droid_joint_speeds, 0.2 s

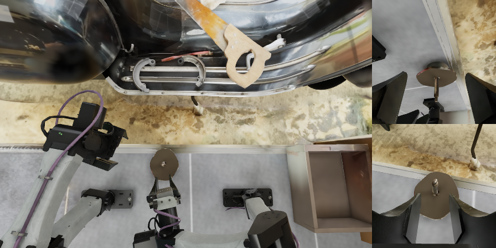R joints 102 101 68 -58 74 92, 86 52 148, 94 19 -28, 20 -98 0, 42. L joints -10 74 60 -75 0 -80, 186 210 136, 0 0 -100, 94 -35 0, 87. Camera 146 -1 824, 19 -4 -98, -1 -100 4

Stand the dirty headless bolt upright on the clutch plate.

done
